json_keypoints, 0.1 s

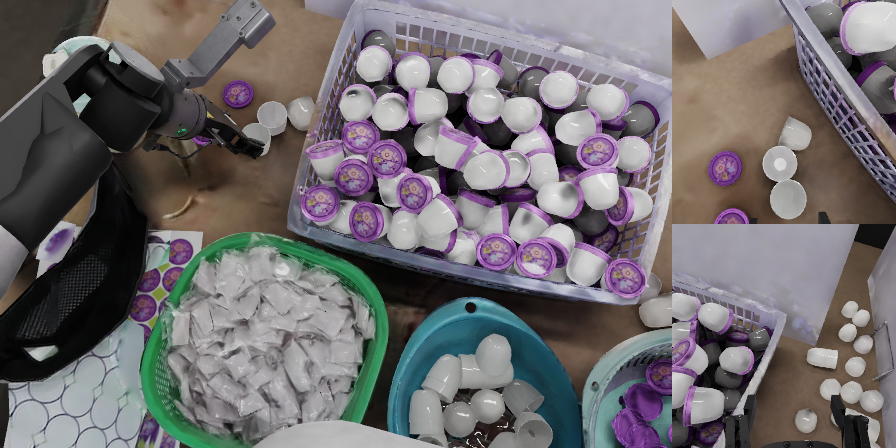R 475 -330 221, 80 19 -57, 26 -97 4, 70. L 490 276 85, 37 -22 -90, -53 -85 -1, 59. Camera 114 54 900, 32 7 -94, 23 -97 0
{"right": {"points": [379.4, -352.4, 289.6, 463.5, -286.0, 219.2, 486.6, -373.3, 222.4]}, "left": {"points": [445.8, 302.5, 193.5, 468.8, 242.5, 84.7, 510.5, 309.3, 85.2]}}

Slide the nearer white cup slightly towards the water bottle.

{"left": {"points": [445.7, 301.4, 191.9, 468.5, 241.6, 83.1, 509.8, 307.5, 83.4]}}
